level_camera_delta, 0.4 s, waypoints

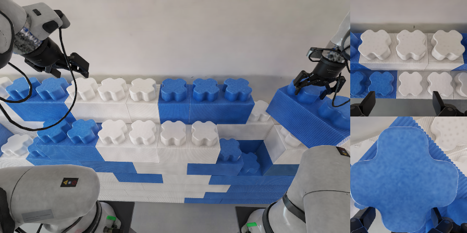R 547 477 534, 1 100 -2, 94 -1 -33, 90. L -336 316 468, 2 88 47, 100 0 -3, 90. Camera 1603, -1 74 67, 100 2 0

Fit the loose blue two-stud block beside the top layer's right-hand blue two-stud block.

R502504500502501502500
